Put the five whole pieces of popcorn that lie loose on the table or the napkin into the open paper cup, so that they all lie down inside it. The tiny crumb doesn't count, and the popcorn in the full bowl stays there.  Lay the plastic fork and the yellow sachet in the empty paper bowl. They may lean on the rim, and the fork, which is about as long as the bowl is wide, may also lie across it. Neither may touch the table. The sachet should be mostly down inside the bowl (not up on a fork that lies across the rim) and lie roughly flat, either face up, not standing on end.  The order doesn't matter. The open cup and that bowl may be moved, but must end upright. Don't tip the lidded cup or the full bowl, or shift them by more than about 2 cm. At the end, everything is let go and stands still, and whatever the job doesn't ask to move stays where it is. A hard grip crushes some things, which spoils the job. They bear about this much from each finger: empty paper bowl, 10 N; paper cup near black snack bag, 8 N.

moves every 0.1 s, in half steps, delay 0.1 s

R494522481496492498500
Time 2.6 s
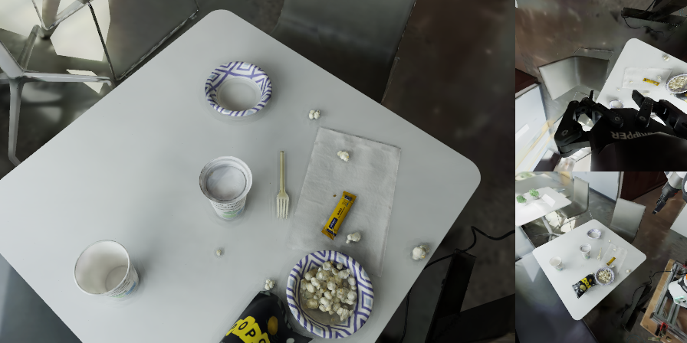C563 R597596370487595529468524408087e682518260

R486544464494484497500
R476580433489470493492
R469604411485458492492
R460622396481448492490
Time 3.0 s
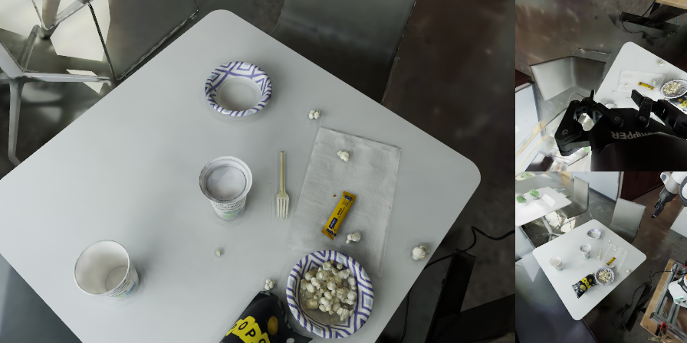C563 R595602364489596525476522405082e682518261

R457632390479444491495
R457634390479442489490
R457636390479440487495
R455636392482442486490
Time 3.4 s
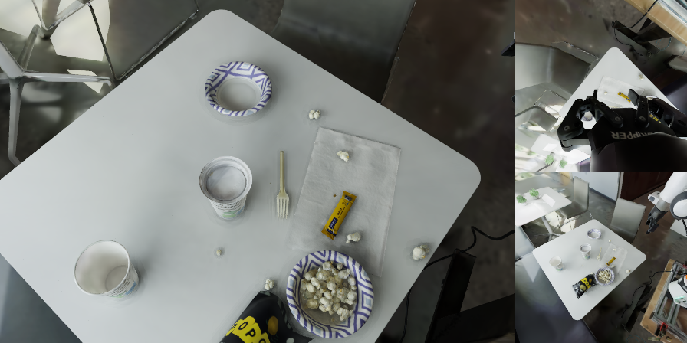C563 R590622347491599512504512401072e681517267

R455636394484442484495
R454636396486446482491
R456638396486450482495
R456640398488456482491
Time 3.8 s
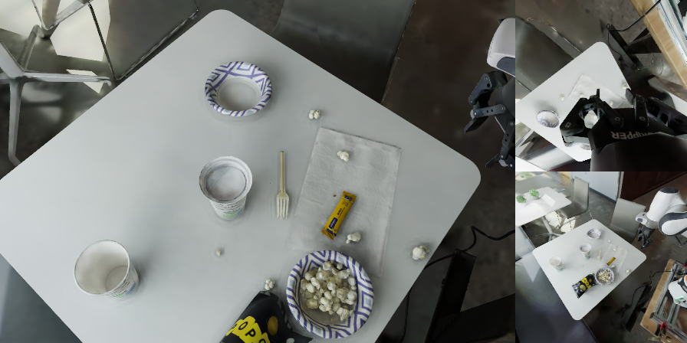C563 R584642330499600502532503405061e670514275

R456642398490460485495
R455638404494466487492
R457634408495472489500
R464610429499480492495
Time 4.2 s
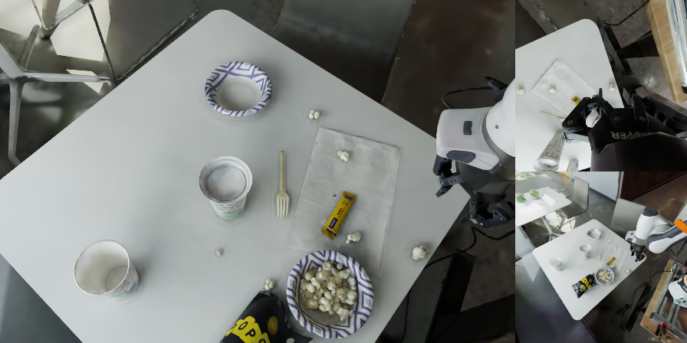C563 R578661313507600498550494413051e650513280

R468588448499486494500
R475552477500492498500
R476526495
R481508506
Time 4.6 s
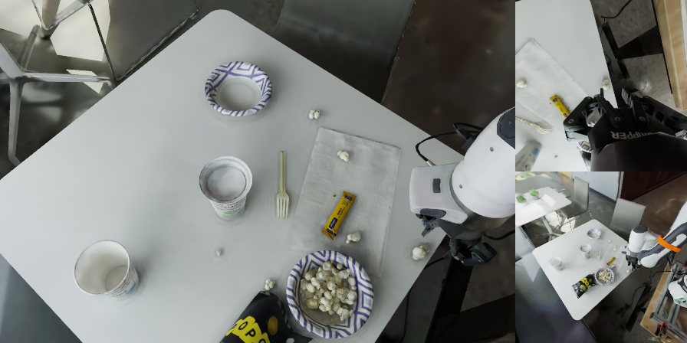C563 R576675303512599498555492417047e633516279

R483498506
R485496504
R487496504
R490498503
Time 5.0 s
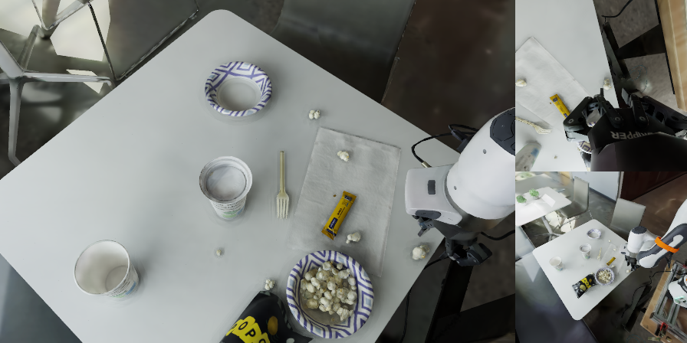C563 R575675304511599498556492417047e631517279

R494498501
hold
hold
hold
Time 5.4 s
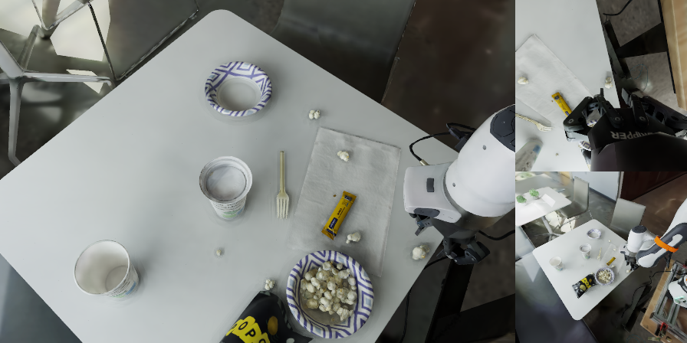C563 R574674304510599498556493418047e631517279

hold
hold
R502520502
R500538500
R504558500
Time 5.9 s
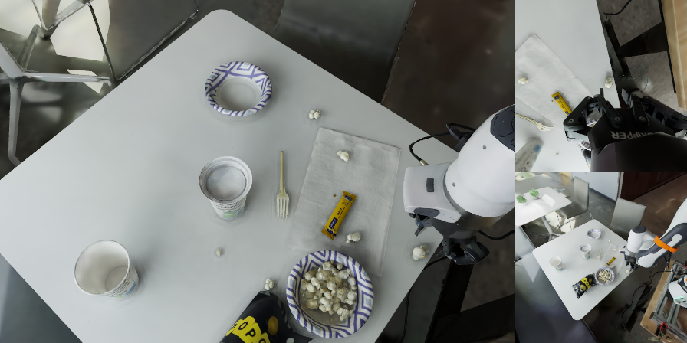C563 R574675304509600498556493417047e629518280

R506574501
R506574501
R506570503
R501556504
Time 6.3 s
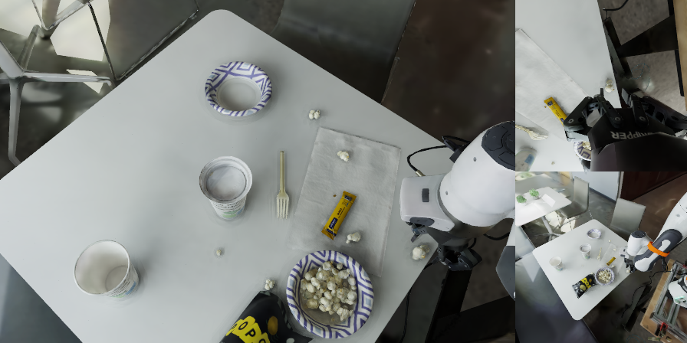C563 R575684304509600498556493417047e622521280

R500542504
R498528504
R496518503
R496508501
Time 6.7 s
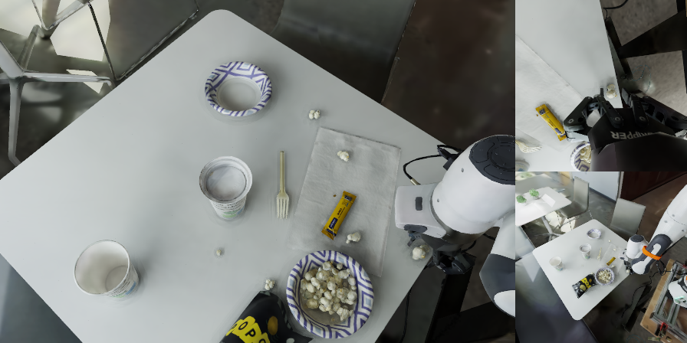C563 R575690304510599498556492417047e615524282

R496504501
R496502501500500500460
R498502502500500500460
R498502502500500500460
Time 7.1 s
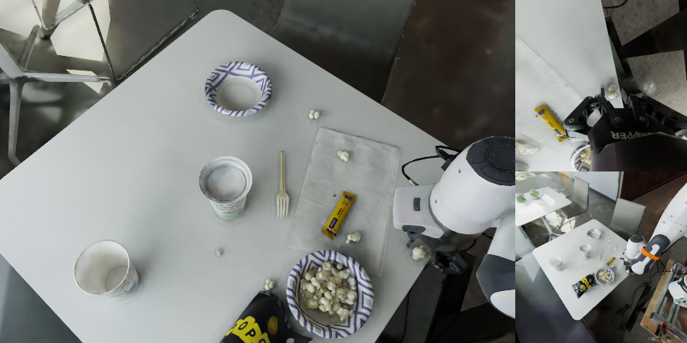C563 R575690304510599498556492417039e614525282

R500502500500500500465
R500502500500500500475
R500500500500500500481
R500500500500500500481
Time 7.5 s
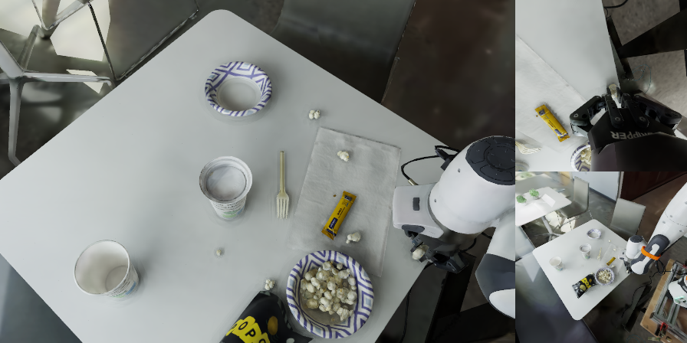C563 R575690304510599498556492417018e614525282

R500500500500500500481
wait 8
R496472501
R494444501
R464408498498506504490
R439378490495512507490
R398372481493520511490
R372380476492524515490
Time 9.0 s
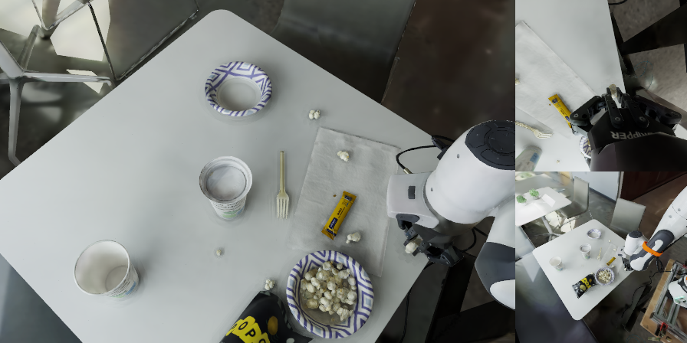C563 R567682305506600497554494416018e619522281

R356400472492528515490
R347422469490532515490
R339438466488534515490
R335448466490534515490
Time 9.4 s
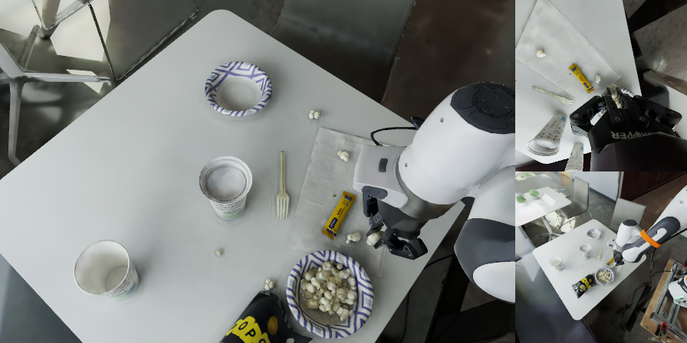C563 R542665303492599494542498409018e624520279

R331458469490534515490
R326466471492534515490
R322470472492534515490
R318472474494534515490
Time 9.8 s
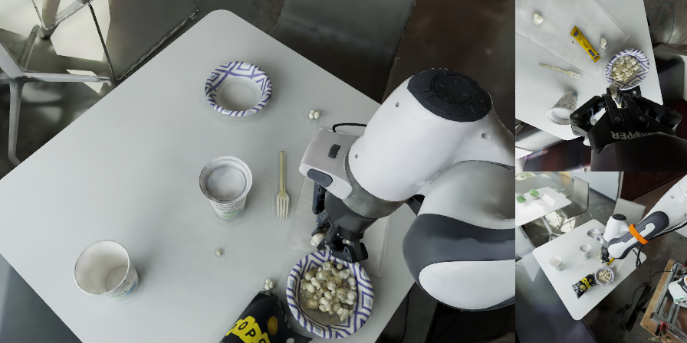C563 R520658300481598493529498404018e619522278

R316474475496534518490
R311476477496534518490
R309478479498532518490
R305482480500530516490
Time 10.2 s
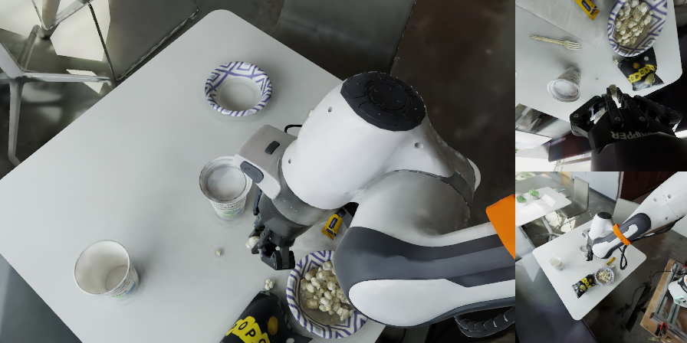C563 R491652295469595494513498401018e607530276

R303488484502528516490
R302494488504526515490
R302506490507524511490
R300516489507520509490
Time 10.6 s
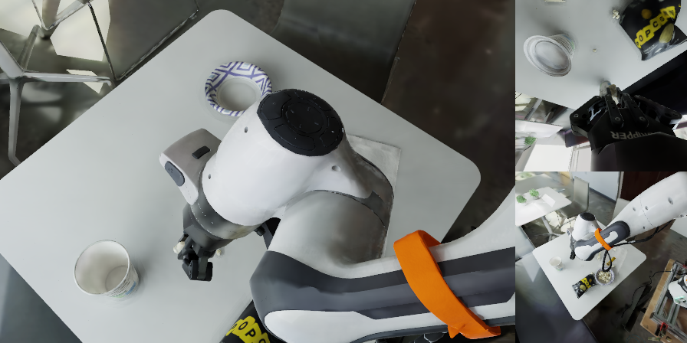C563 R464649292459591497500497400018e594542274

R316546491507516505490
R330570493508512503490
R373590498508508499490
R409596501508506499490
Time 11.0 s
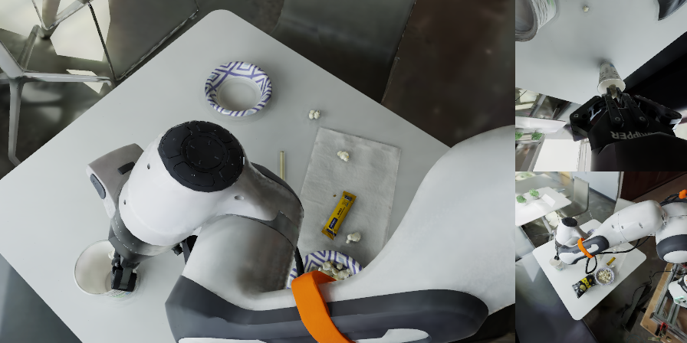C563 R444655291456590500494496400018e583559273

R439584501508504499490
R458566501506502497490
R470534500506502497490
R480508498506500497490
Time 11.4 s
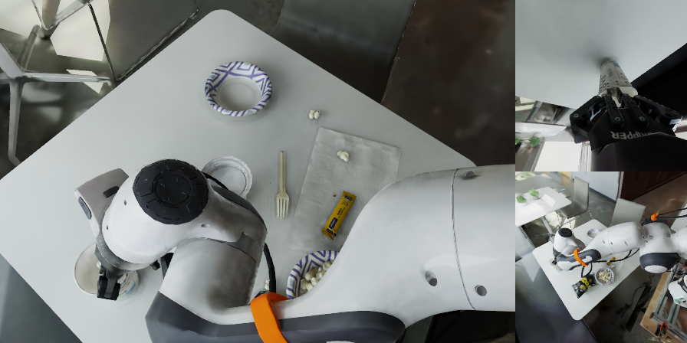C563 R436669292456590501492497400018e577577274

R486494496506500497514
R493488495507500495512
R497490494507502495512
R500492496507502495505
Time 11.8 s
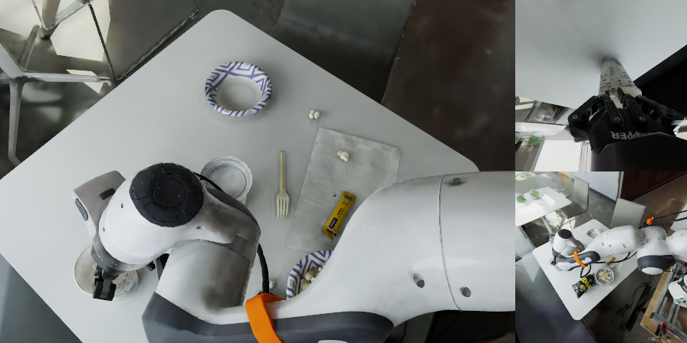C563 R434670292455589501492497400028e576581274

R500496496505502495500
R500500496
hold
hold
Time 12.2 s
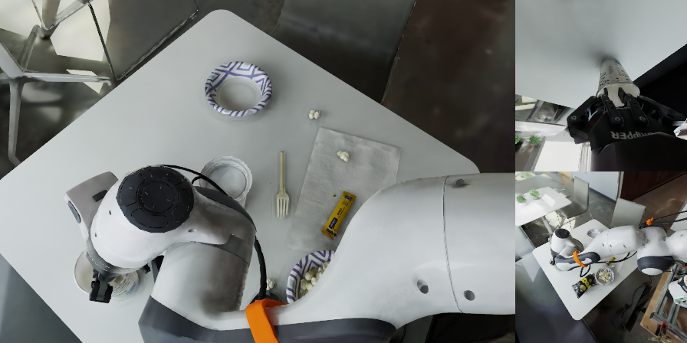C563 R434669291457590503491500400030e576581274

hold
hold
hold
hold
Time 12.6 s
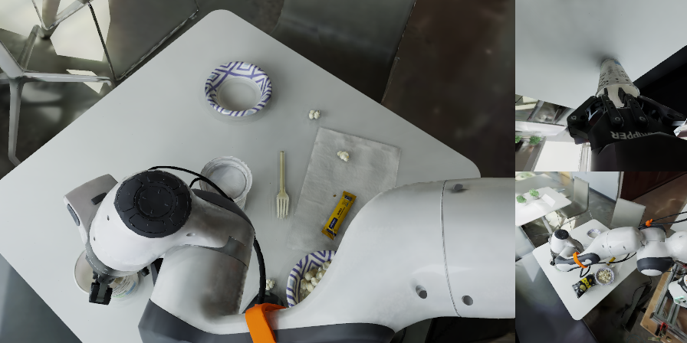C563 R434669291457590504491500400030e576581274

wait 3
R508470499
R514442498
R556426505499498494500
R599420510499496488500
R657444519498494480500
R699468520497492473500
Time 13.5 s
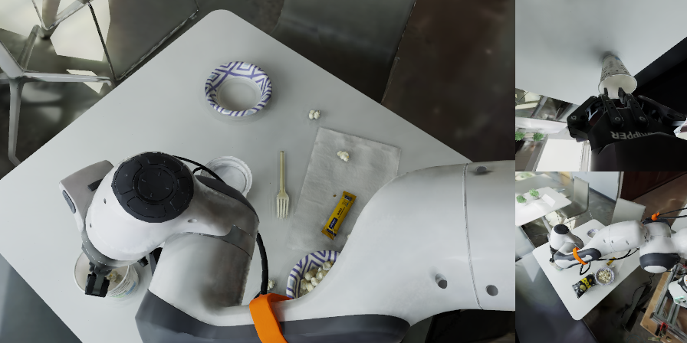C563 R437661293458590504491500400030e578573274

R727492520498490469500
R740506517498488469500
R742512516498486469500
R742514516497486471500
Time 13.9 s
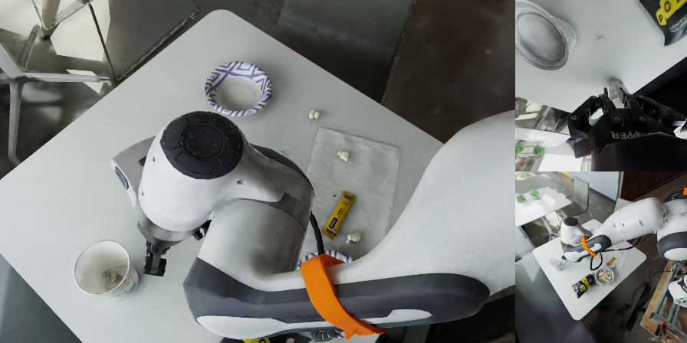C563 R461660299471596503492501400030e586553274

R738512515497486473506
R734510515497486475506
R730510514497486477505
R726510516498486480500
